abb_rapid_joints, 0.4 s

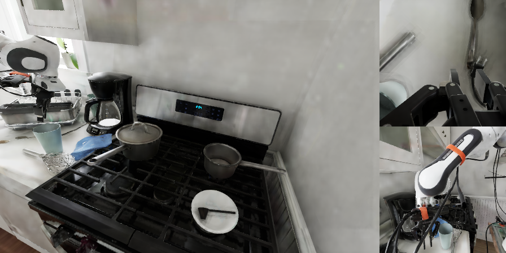R joints 16 6 10 -130 21 131 53, 438 273 129, -17 25 -95, 67 74 8, 26. Camera 123 -601 480, 83 34 -44, 42 -90 11
MoveAbsJ [15.8,6.5,9.6,-130.2,21.3,131.3,52.5], vmax, fine, tool0;
g_MoveTo 25.5;

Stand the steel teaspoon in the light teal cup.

MoveAbsJ [15.4,15.8,12.5,-128.7,35.2,138.6,46.1], vmax, fine, tool0;
g_MoveTo 25.6;
